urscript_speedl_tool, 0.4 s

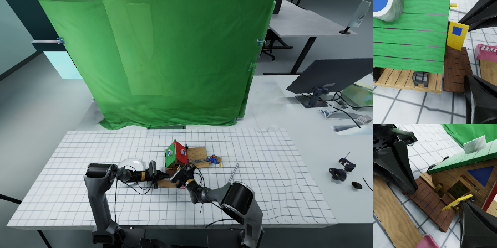R -43 836 374, -39 49 78, 65 -45 61, 0. L -129 877 356, 89 42 19, 21 0 -98, 0. Camera 899, -1 76 65, 100 1 0

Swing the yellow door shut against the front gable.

speedl(in_tool([0.018, -0.006, 0.027, 0.00, 0.00, 0.00]), a=5) # right
rq_move(255) # right
speedl(in_tool([0.000, 0.000, 0.000, 0.00, 0.00, 0.00]), a=5) # left
rq_move(255) # left
